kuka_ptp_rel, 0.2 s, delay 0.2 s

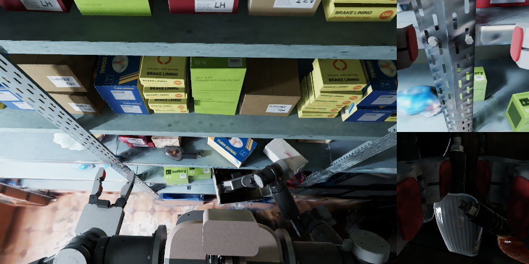R joints 132 -97 -117 -73 18 99 13, 331 -81 34, 17 18 -97, 30 -95 -13, 36. L joints 158 23 -33 -127 115 89 -124, 289 408 365, 95 -6 -30, -8 -100 -5, 106. Camera 44 54 1397, 39 3 -92, 3 -100 -1

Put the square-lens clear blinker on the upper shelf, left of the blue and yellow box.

R: PTP_REL {A1 -0.09, A2 -0.39, A3 -0.43, A4 -0.16, A5 -1.04, A6 0.20, A7 1.25}
R: GRIP(35.4)
